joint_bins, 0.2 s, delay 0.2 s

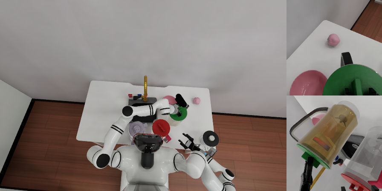R joints -51 71 75 98 -23 64 9, 161 -246 257, 68 66 -31, -69 42 -59, 51. L joints -109 -108 -42 -52 98 -56 -22, 358 -232 257, 26 -43 -86, -87 -49 -1, 40. Camera -23 16 1345, 42 2 -91, 5 -100 0

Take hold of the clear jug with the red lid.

116 126 119 137 134 122 143 214 128 128 128 128 128 128 128 164
